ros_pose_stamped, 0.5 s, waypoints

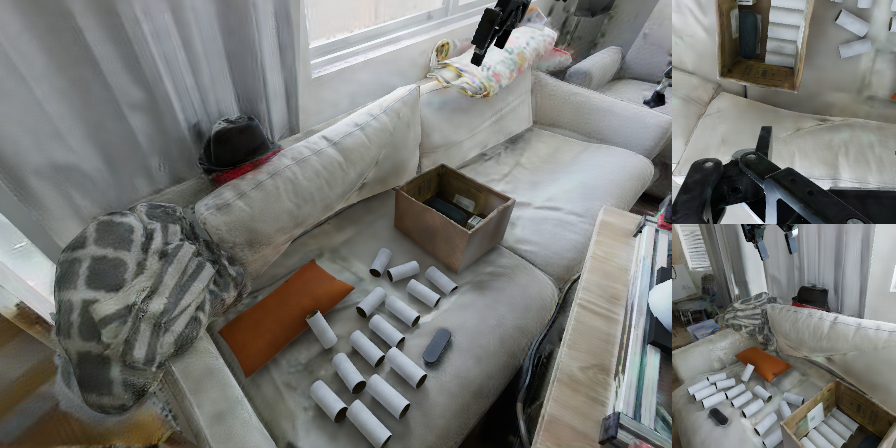R 477 -199 833, 20 -13 -97, 14 99 -10, 87. Camera 275 543 1071, 47 -54 -70, -79 -61 -6
pose: {position: {x: 0.4770, y: -0.1989, z: 0.8330}, orientation: {x: 0.062, y: 0.991, z: -0.057, w: 0.106}}
gripper: {position: 0.0874}

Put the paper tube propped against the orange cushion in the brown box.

pose: {position: {x: 0.4953, y: -0.1426, z: 0.7727}, orientation: {x: 0.062, y: 0.991, z: -0.057, w: 0.106}}
gripper: {position: 0.0733}
